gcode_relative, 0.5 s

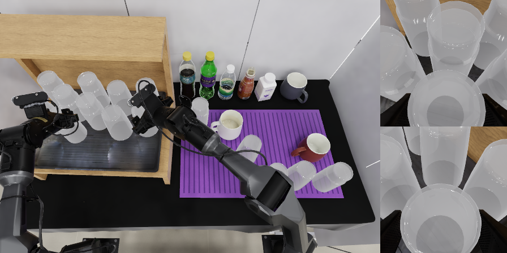R 387 141 223, 51 57 -64, 75 -66 0, 66. L 361 383 243, 66 13 -74, 20 -98 0, 60. Camera -1 -5 865, 46 0 -89, -1 -100 -1

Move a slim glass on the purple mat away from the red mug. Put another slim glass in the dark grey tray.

T1 G91 G1 X0.1 Y0.1 Z-0.3 A0.1 B-0.1 C0.0 S76.4
T2 G91 G1 X0.6 Y-0.1 Z0.5 A0.0 B-0.1 C0.0 S74.7
